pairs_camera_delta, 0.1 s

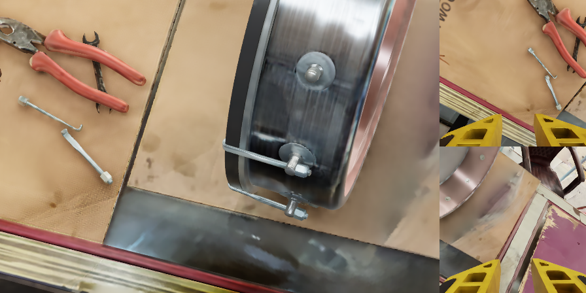R 280 16 766, 7 -40 91, 91 -35 -23, 25. L -254 -64 946, 0 16 99, 94 -34 5, 24. Camera 1035, -2 -36 -93

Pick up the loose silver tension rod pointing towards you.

R: position x=-13 y=-6 z=-6 rotation rx=+5.9 ry=+2.3 rz=-8.5 grip=-1 | L: position x=+20 y=+9 z=+31 rotation rx=-4.3 ry=-2.6 rz=-8.5 grip=-1
